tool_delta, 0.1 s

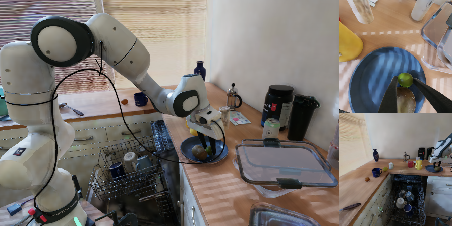R 160 484 675, 25 97 -2, 50 -14 -85, 42. Camera 517, -2 40 92, 100 4 0

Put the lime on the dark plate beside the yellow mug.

R501498503500501500517
